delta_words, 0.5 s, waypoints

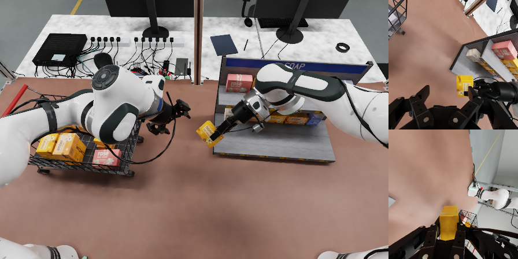R 82 739 437, -71 58 -41, -34 -78 -53, 34. L -54 655 440, 40 88 25, 79 -47 39, 89. Camera 1011, 0 84 54, 100 0 0

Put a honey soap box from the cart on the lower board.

R right 80 down 20 away 10 tipaway 11 ccw 6 tipright 8 close 34 L left 90 down 10 near 20 cw 4 tipleft 5 close 1
